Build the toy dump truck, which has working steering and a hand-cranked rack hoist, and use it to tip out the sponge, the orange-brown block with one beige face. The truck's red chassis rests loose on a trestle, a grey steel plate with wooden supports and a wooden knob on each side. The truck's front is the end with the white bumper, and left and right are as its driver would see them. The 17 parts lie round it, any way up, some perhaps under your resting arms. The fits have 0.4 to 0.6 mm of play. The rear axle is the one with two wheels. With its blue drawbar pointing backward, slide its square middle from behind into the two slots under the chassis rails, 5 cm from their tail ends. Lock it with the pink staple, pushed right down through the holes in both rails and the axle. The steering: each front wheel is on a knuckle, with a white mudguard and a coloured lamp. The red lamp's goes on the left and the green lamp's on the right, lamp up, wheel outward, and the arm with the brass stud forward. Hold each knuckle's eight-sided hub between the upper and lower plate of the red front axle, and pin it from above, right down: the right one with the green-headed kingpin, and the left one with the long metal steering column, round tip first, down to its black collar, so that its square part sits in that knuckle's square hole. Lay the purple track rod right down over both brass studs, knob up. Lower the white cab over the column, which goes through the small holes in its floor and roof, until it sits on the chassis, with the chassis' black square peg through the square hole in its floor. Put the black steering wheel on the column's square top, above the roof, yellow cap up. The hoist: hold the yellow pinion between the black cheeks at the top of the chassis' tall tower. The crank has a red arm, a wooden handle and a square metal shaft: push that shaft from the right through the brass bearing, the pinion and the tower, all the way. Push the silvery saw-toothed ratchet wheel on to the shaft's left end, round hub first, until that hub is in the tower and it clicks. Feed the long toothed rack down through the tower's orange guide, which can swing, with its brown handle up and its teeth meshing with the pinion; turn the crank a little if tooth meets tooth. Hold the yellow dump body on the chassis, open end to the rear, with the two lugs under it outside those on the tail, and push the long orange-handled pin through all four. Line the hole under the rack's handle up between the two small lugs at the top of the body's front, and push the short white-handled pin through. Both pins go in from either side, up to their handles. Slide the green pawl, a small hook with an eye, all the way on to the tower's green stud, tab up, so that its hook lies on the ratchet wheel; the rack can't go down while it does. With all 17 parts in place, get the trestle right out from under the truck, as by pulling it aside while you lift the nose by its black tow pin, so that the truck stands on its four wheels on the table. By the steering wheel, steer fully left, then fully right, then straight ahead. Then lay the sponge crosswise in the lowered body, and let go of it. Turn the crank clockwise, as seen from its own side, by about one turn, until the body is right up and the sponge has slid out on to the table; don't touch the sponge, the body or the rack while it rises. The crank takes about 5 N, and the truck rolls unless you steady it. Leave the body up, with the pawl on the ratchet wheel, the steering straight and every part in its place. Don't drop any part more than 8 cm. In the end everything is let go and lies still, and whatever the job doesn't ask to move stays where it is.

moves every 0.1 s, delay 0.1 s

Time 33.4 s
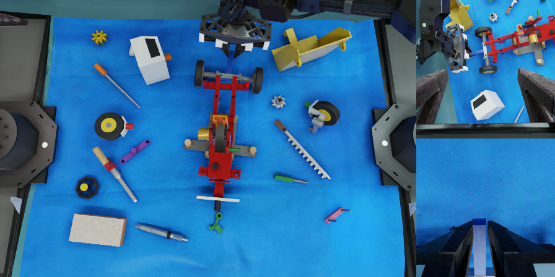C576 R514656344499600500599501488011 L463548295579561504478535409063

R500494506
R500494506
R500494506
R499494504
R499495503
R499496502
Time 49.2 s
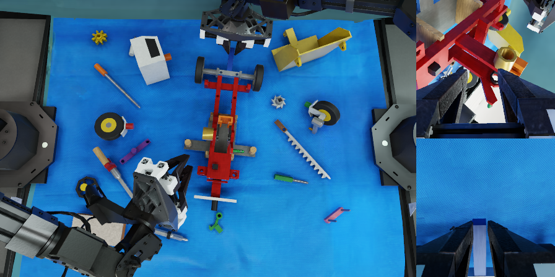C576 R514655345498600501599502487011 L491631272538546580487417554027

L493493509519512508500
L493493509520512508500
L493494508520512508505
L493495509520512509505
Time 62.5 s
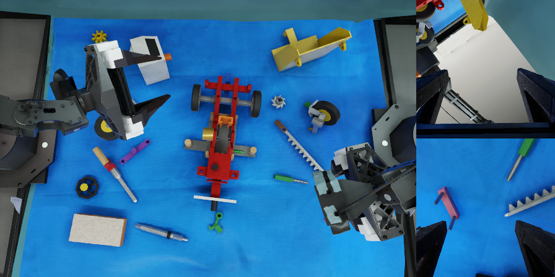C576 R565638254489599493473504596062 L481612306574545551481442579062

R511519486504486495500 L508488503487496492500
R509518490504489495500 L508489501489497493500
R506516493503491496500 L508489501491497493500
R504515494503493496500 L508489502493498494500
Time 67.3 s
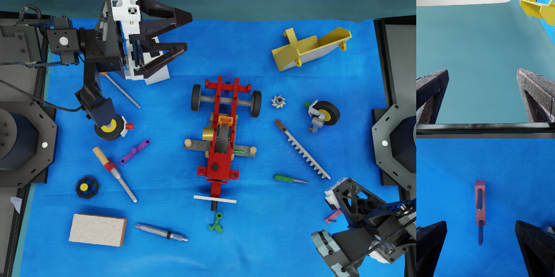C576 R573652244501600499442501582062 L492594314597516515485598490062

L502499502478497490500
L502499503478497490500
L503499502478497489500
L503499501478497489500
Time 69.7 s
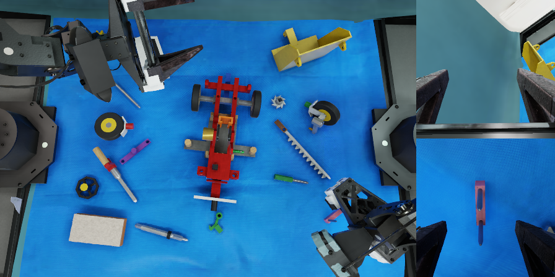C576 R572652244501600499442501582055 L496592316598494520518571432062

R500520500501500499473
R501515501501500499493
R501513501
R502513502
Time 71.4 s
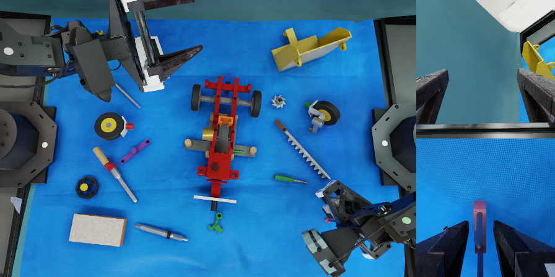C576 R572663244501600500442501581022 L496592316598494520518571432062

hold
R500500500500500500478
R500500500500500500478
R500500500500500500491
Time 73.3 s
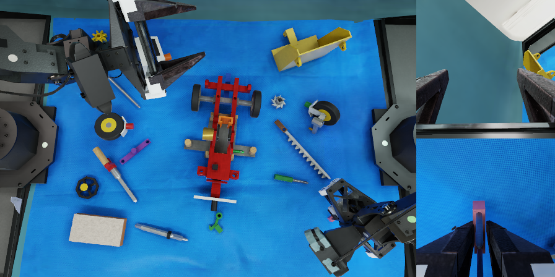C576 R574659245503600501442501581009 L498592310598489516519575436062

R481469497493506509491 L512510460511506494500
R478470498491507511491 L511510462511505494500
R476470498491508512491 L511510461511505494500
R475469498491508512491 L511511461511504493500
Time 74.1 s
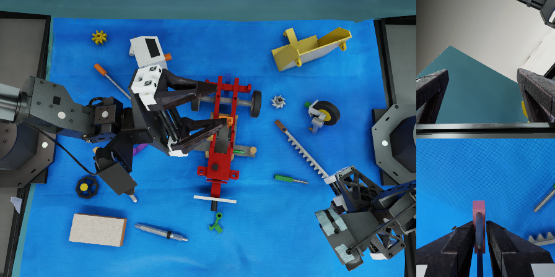C576 R563642245482597487454503589009 L506598284596471500526587458062

R472464499491508513491 L512504462511500490500
R470461499490509514491 L512504461511498488500
R473464499491508512491 L510503465509498489500
R472462500492507512491 L509502466508498489500
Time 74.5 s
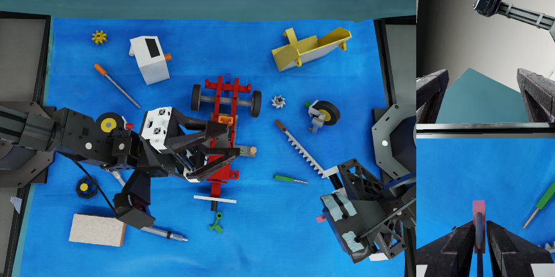C576 R556633245468593480462507592009 L510600272592460496537588471062

R471460500491508513491 L510503468509496489500
R471460500491507513491 L509503469508496489500
R470458500491507513491 L508502469507496489500
R469456501491508513491 L508501471506495488500
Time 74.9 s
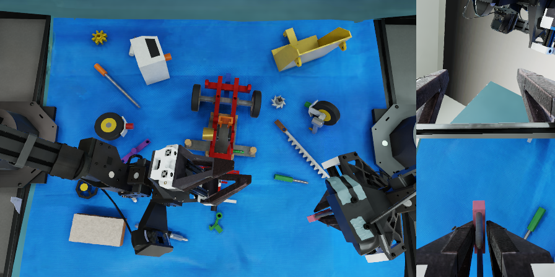C576 R548622246456587476468510594009 L513601261586449496549585482062

R469455501491508513491 L507502471505494488500
R470455501492507513491 L507500474504494488500
R470454501492506513491 L507498476503495489500
R471455502492506512491 L507497481502495490500
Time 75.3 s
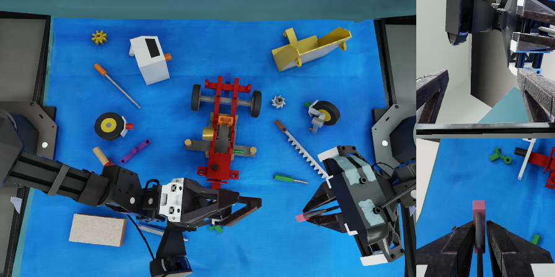C576 R539611246444579473475515596009 L516602252579438498561579492062

R478466501494505509491 L505497486502497494500
R481471501495504508491 L504495493501498497500
R482474501496503508491 L504494497
R482474501496503507491 L503495498
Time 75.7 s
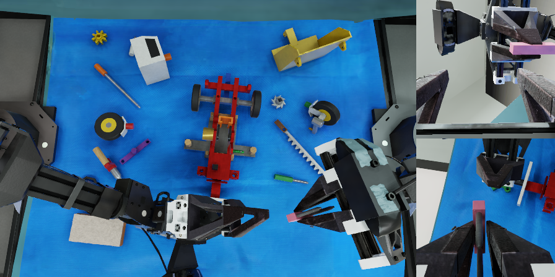C576 R533602246437572471478519596009 L518602249575434500566575495062

R484476501496503506491 L503496499
R487479501497503506491 L503496499
R488481501497502506491 L503496499
R488482501497502505491 L502496499
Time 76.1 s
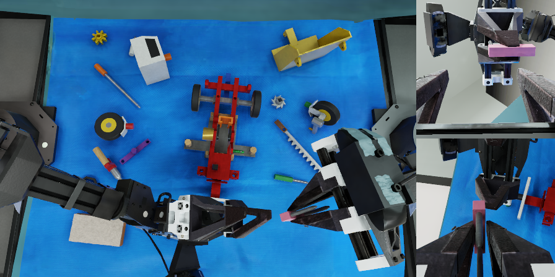C576 R530598246433568471480521596009 L518602248575433500566575495062

R489482501497502505491 L502496499
R489481501498501505491 L502495500
R490482501498501505491 L502496500
R491485501498501504491 L502496500
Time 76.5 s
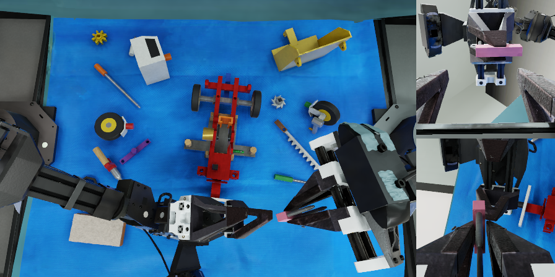C576 R528595246431566471481522596009 L519602248575434500566575495062

R493487501498501503491 L502496500
R494489501499501503491 L501497501
R495489501499501503491 L500497501
R495489500499500503491 L500497501
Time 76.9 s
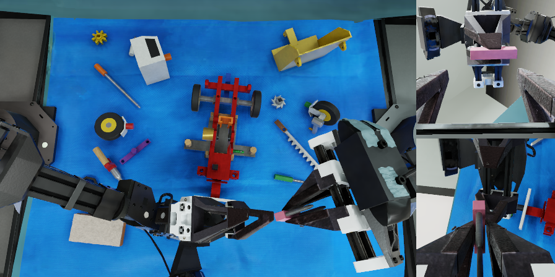C576 R527594247431566471481523595009 L519601248575433500566575495062

R495489500499500503491 L500497501
R496492501 L501498502
R497495500 L500498502
R499498500 L500498502
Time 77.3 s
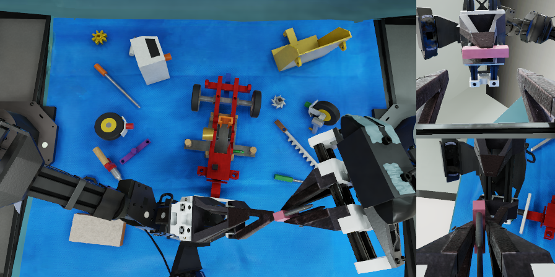C576 R526592247429564470481524595009 L519601248575433500567575496062

L500498500
hold
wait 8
L507493500
L514486499500499499500
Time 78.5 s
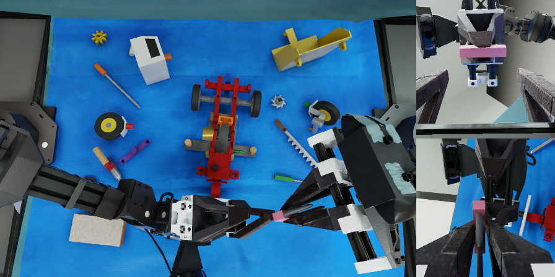C576 R526592247429564470481523595009 L520601248575433500567575496062

L517482500
L518483504
L514487505
L510490505
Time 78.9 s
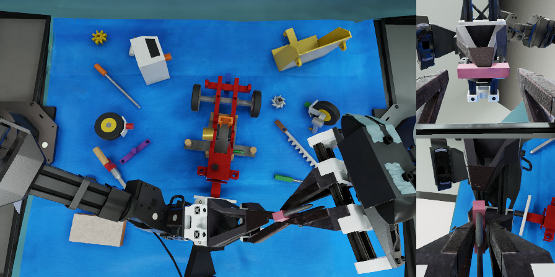C576 R526592247429564470481523595009 L525596247574433500567574496062

L506494504
L502496502
L501498503
L501498503
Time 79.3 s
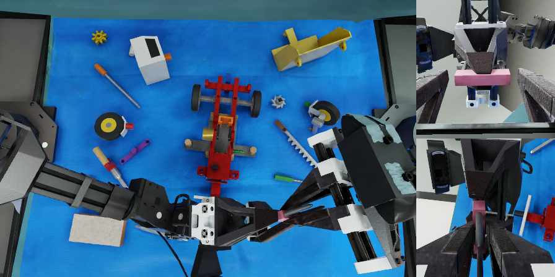C576 R526592247429564470481523595009 L527594248574433500567574496062

L501498503
L501498503
L500498502
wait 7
L500500500500501500460
L500501500500500500460
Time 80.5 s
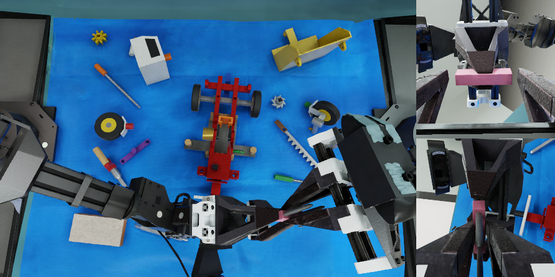C576 R526592247429564470481523595009 L527594248574433501567574496056

L500501500500500500460
L500500500500500500460
L500500500500500500460
L500500500500500500460
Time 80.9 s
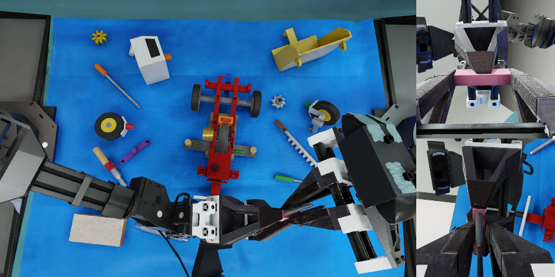C576 R526592247429563470481523595009 L527594248574433501567574496047

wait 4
R500501500500500500520
R500501500500500500520
R500500500500500500515
hold
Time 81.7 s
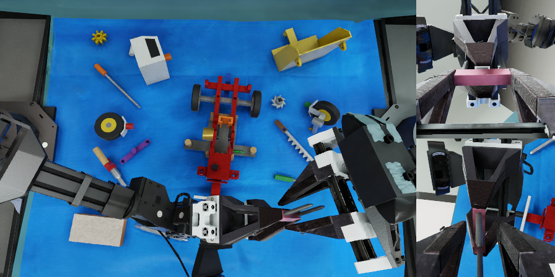C576 R526592247429563470481523595027 L527594248574433501567574496047

hold
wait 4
R509492504
R519484508
R524478511
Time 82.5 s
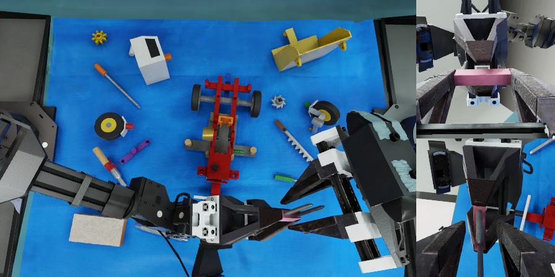C576 R527590247429563470481523595028 L527594248574433501567574496047

R525480511
R522480516503502503500 L495500505502501508490
R519479522505503507500 L489500510504502515490
R514496528510504508500 L485501517504502520490
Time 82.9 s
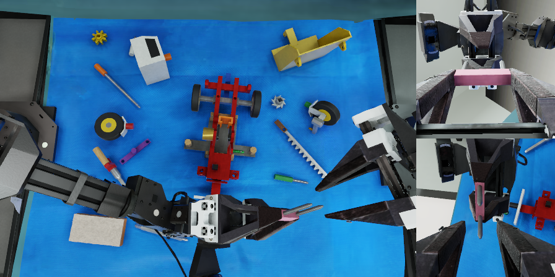C576 R536582252426561471480521596028 L526593249577436499563577496047

R508514533514505508500 L484504519505501522490
R504527534516505506518 L484507519505501522490
R503532533516505505518 L484509518504502522490
R502526525512504503509 L488509514503501517490
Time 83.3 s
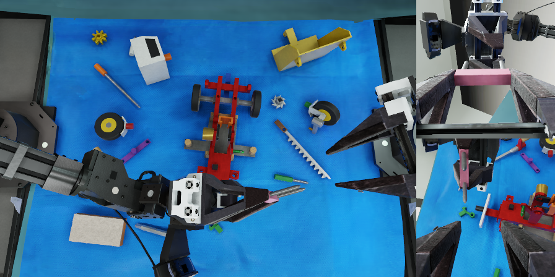C576 R540585262419557484483504599040 L520591255590457495543590499047

R502526524512503502514 L489511515503501516490
R502531526514503502514 L488513515503501518490
R502528524512503501508 L489512515503501516490
R502531522512502499505 L489513516503500516490
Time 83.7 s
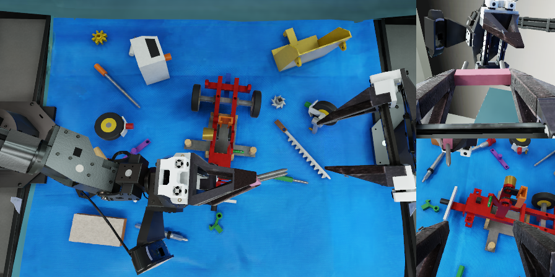C576 R541594270416555495487488598058 L515591260596474492526597501047

R503534524513502498505 L489516517503500517490
R503534523512502497500 L490516516502500517490
R502536523511502496500 L491517517502500518490
R502539523511502495500 L491518518502500518490
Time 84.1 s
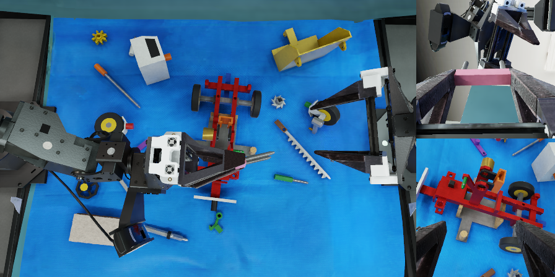C576 R542604278416555505488474596062 L511592266599491492509600503047

R502538521510501494500 L491518518501500517490
R502526513507501495500 L491521521501500520490
R501514506503501497500 L491524522502500523490
R500509502 L492524524502499524490
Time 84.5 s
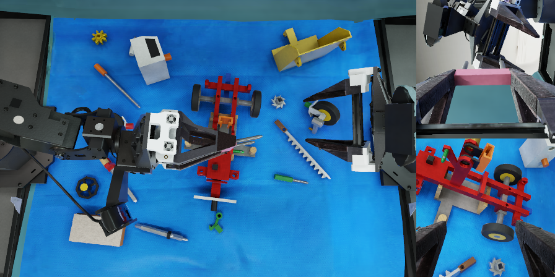C576 R543612284418557511488465593062 L507594273599511491489599505047

R500507500 L495522524501499524490
R500508500 L496522523499500524490
R500508501 L497522522499500524490
R500505500 L497522522500500524490
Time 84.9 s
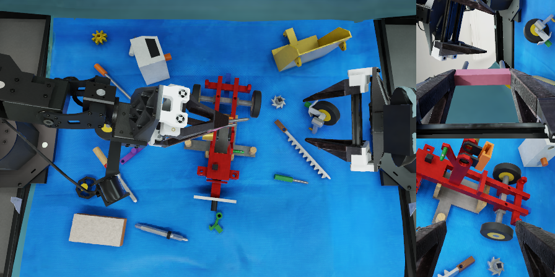C576 R543613284419557512488464593062 L504600281592538492462592506047

R500503500 L497521521500500524490
L498524521499500525490
L499527521498500526490
L498526521497500526490
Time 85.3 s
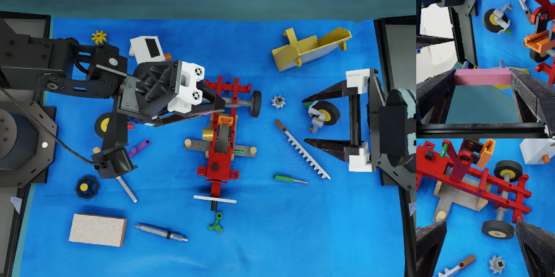C576 R543614284419558512488464593062 L502603289579561491440579506047

L498526521497500525490
L498525520496501525490
L499526519496502525490
L500527518495502525490
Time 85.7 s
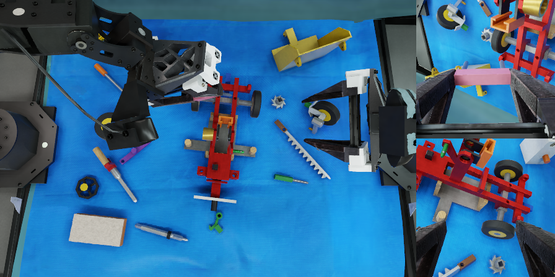C576 R543614284419558512488464593062 L500608296559580489420560504047

L502528517495502525490
L505530516495503525490
L507531516494504524490
L510534515494505524490
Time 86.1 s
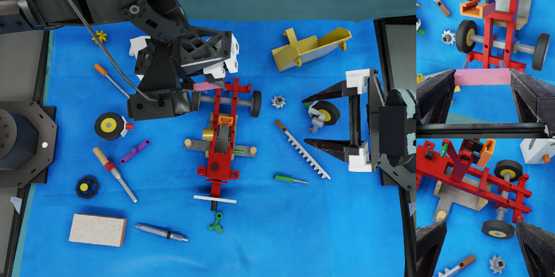C576 R543614284419558512488464593062 L501614302536592483407537504047

L511535516493505524490
L513536513494505522490
L514534511495504518490
L512531508495504515490
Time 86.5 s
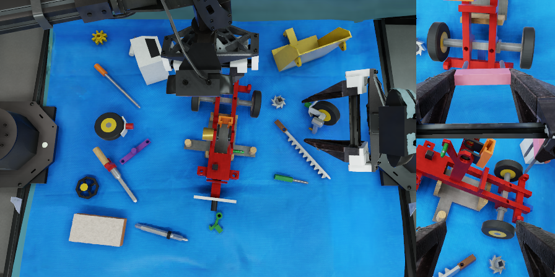C576 R543614284419558512488464593062 L505623308511596476401513507047

L509524505496504511490
L507521503497503508490
L507519500498503505490
L507519498498502504490
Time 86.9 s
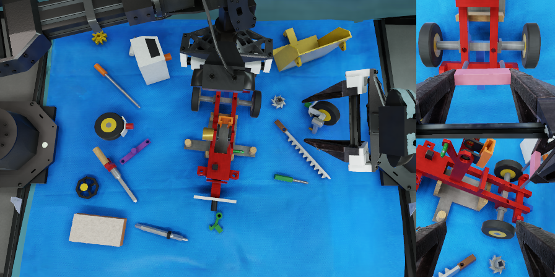C576 R543614284419558512488464593062 L509628311501596474401504510047

L505517498498502504490
L504516497498502504490
L503514497498502503490
L502514496498502503490
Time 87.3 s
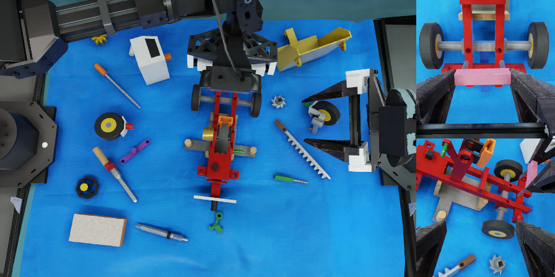C576 R543614284419558512488464593062 L511631312499596473401502510047

L501516496498502502490
L500516496498502502490
L499514495498502503490
L498513495498501503490
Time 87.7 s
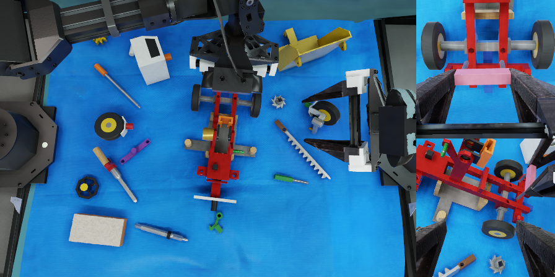C576 R543614284419558512488464593062 L512633312500596473401503511047

L498512495498501503490
L498511495498501503490
L497511495498502503490
L498509495498502503490
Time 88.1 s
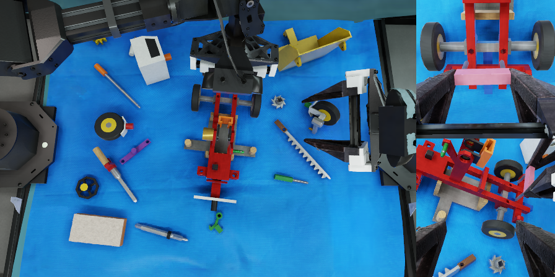C576 R543614284419558512488464593062 L512634312499596473401502511047

L498506497
L499503498
hold
hold
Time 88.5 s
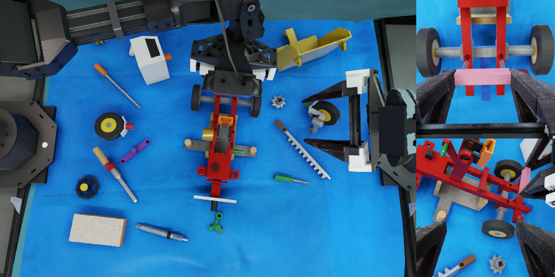C576 R543614284419558512488464593062 L511636311497596472401500512047

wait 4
L500502499
L500506500500501499490
L500505500
L500502501
hold
hold
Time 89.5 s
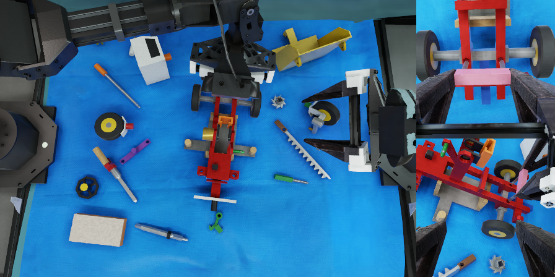C576 R543614284419558512488464593062 L511638311496596471401500513047

L501498501
L501498501
hold
hold
L500498501
L500498501
L500498500
hold
L500498501
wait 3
L500500500
L500501501
L500503502
L500504500
L500505500
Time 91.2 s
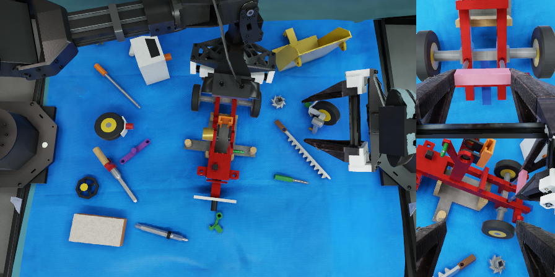C576 R543614284419558512488464593062 L511638311497596471401501513047

L500505500
L499507500
L499509500
L499509500
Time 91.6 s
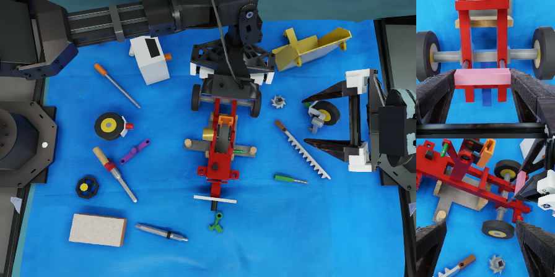C576 R543614284419558512488464593062 L511639311497596471401501513047

L500509500
L500509500
L500509500
L500510500
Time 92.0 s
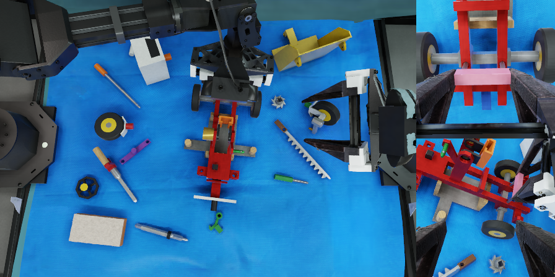C576 R543614284419558512488464593062 L511641311498596471401501513047

L499512501
L499512501
L500512501
L500513500
